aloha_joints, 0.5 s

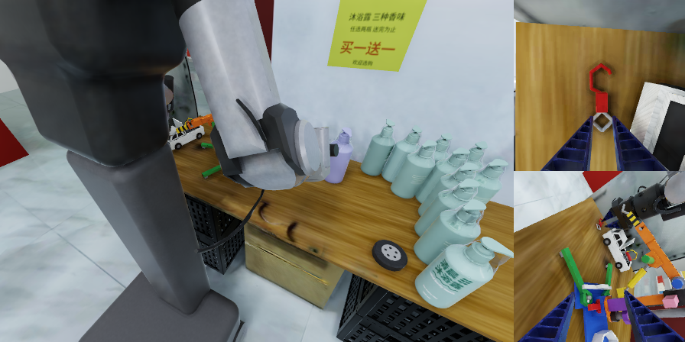R joints 1 -26 2 -78 -97 79 98, 239 -116 156, 8 93 -36, 51 27 81, 59. L joints -7 14 -14 -90 -2 89 -19, 261 291 38, 0 31 -95, 100 3 1, 24. Camera -279 -440 585, 69 33 -64, 44 -90 1
[-0.125, 0.250, -0.236, -1.575, -0.030, 1.556, -0.327, 0.23, 0.019, -0.452, 0.037, -1.362, -1.701, 1.376, 1.705, 0.57]

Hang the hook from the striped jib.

[-0.161, 0.303, -0.295, -1.443, 0.031, 1.448, -0.379, 0.00, 0.019, -0.452, 0.037, -1.362, -1.701, 1.376, 1.705, 0.58]
